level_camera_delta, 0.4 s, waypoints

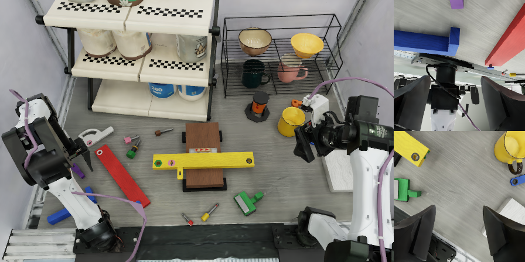R 303 729 409, -40 74 54, 81 0 59, 66. L -392 858 379, 21 91 -35, 78 6 62, 70. Camera 953, -1 85 53, 100 1 0

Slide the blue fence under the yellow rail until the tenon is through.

R500500500500500500501 L500530494501517492499
